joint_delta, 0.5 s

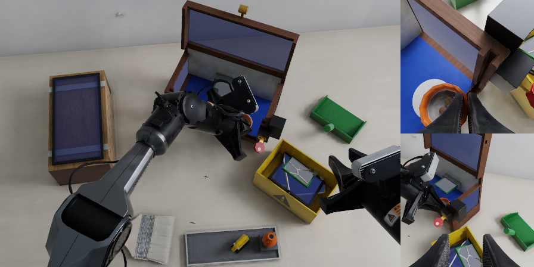R joints 15 45 -35 1 25 0, 261 -236 274, 85 22 -48, 24 -97 -1, 30. L joints -33 141 -119 -37 49 62, 430 -116 91, 14 -63 -77, -98 -21 -1, 6. Camera 4 33 950, 44 -6 -89, -13 -99 0

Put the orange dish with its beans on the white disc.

R500500500500500500501 L507567361523569467494
